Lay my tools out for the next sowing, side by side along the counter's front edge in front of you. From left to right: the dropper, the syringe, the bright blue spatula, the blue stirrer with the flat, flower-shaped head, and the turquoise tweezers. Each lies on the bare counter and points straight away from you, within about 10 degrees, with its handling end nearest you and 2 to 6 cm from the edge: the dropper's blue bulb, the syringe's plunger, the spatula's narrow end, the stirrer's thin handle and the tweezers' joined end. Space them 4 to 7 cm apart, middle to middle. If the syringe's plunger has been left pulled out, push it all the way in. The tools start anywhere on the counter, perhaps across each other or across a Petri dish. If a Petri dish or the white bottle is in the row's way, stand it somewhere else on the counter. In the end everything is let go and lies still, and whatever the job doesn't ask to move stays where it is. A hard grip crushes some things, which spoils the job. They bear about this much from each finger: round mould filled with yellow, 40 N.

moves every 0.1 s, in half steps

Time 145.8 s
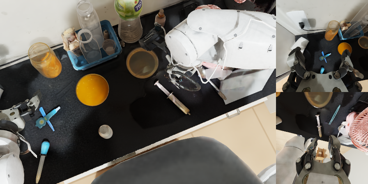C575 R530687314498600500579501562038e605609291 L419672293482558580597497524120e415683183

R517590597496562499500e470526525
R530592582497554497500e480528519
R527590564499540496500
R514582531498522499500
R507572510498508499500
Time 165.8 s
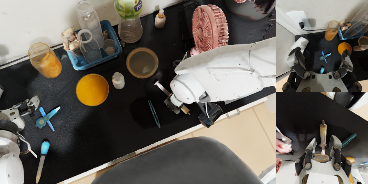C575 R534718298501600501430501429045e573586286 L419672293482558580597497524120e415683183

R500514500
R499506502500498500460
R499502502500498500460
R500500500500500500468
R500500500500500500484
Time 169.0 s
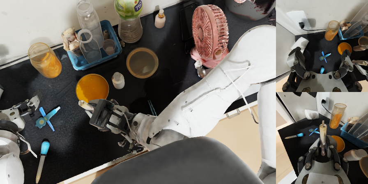C575 R464691289410525535537500593017e565620301 L419672293482558580597497524120e415683183

R502534492
R509542496e470516497
R510546495e464514496
R510544495
R511546497
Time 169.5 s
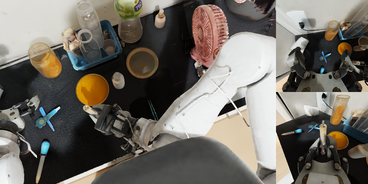C575 R465701287410524536537500593017e559626301 L419672293482558580597497524120e415683183

R509532498
R504520499e471496493
R502510499e471488492
hold
hold
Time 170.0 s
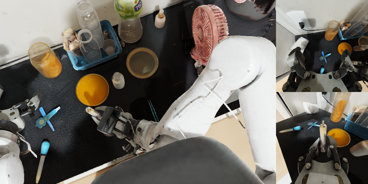C575 R466704287410524536537500593017e555627300 L419672293482558580597497524120e415683183

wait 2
R501504502
R502506501
R502508501
R502510499e477496493
R502510499e475494493
R501510498
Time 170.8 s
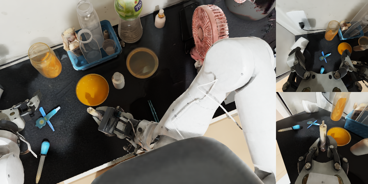C575 R467706287410524536537500593017e553626299 L419672293482558580597497524120e415683183

R501508498
R502510499
R503510497
R503510497e487502496
R503512497e485502495
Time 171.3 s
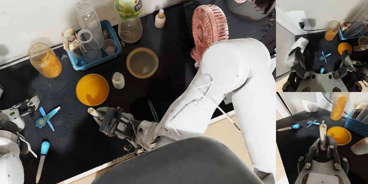C575 R467707287410523536537500593017e551627299 L419672293482558580597497524120e415683183

R503514497
R500500500500500500490
hold
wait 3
R500490500
R500480500
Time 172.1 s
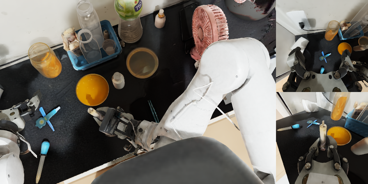C575 R467707287410524536537500593017e551625299 L419672293482558580597497524120e415683183

R500462500501502498490
R498450499499504496490
R501464490488516478490
R507484483479528458490
R504484472467534449490
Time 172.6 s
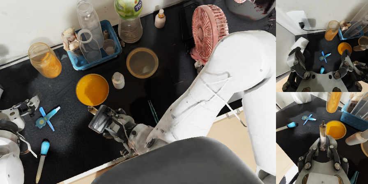C575 R471704285428552545553499585017e553615297 L419672293482558580597497524120e415683183

R495480480479520473490e482446476
R480472490e484470485
R493490502
R498496501
R498496501
R498496501
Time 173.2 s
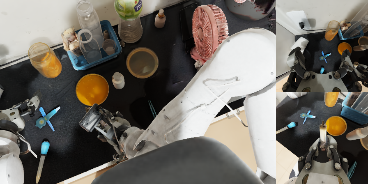C575 R470701283434559546557501582017e551609295 L419672293482558580597497524120e415683183

R498496501
R498498501
hold
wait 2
R500500500497500495490
R500500500494500492490
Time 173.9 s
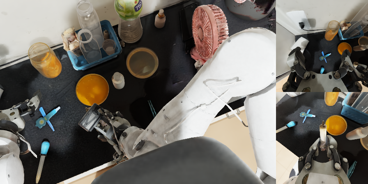C575 R470702283435561545557500582017e551607293 L419672293482558580597497524120e415683183

R498496499482500476490e491426460
R499498498471502458490e488402442
R494482505468510451490
R498486499461518449490
R499496489456530452490
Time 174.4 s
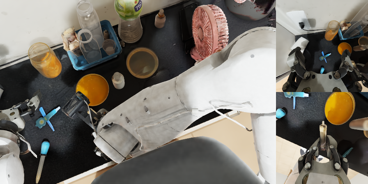C575 R473704281473594522565501576017e546593284 L419672293482558580597497524120e415683183

R501508484455540454490e439506467
R502526478460542465490e443524481
R507538483471544477490
R512542481483540489490
R511540478492536498490
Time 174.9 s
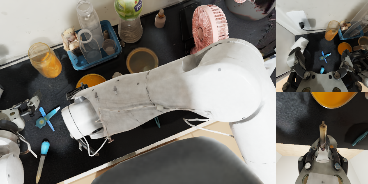C575 R475711276499600501589501545017e537598282 L419672293482558580597497524120e415683183

R508528481496524499490e486502490
R506514485496510499490e481488478
R504504501
hold
hold
